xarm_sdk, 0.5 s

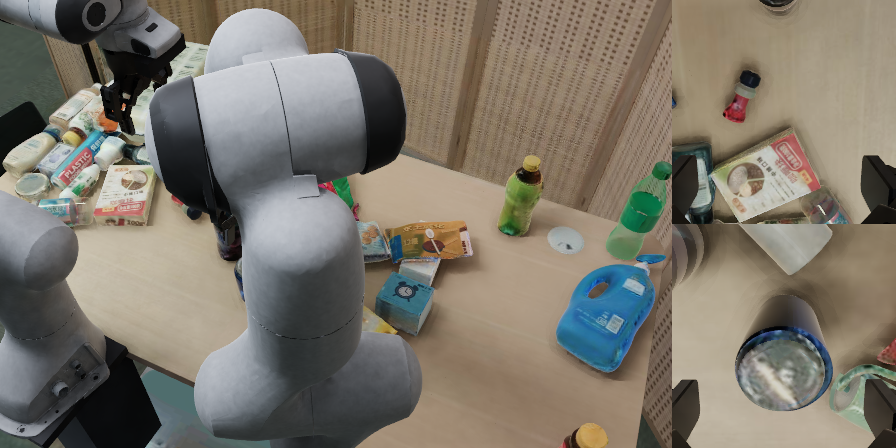R 284 34 124, -20 -1 -98, 5 -100 0, 85. L 329 258 310, 1 1 -100, -100 -2 -1, 85. Camera -305 -441 1023, 59 31 -75, 47 -89 0
right.set_servo_cartesian([284.4, 33.8, 123.6, 179.9, 11.5, 2.7])
right.set_gripper_position(849)
left.set_servo_cartesian([329.3, 257.6, 310.0, -179.5, 0.7, -88.7])
left.set_gripper_position(849)

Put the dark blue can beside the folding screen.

right.set_servo_cartesian([276.5, 33.0, 79.3, 179.8, 11.5, 3.0])
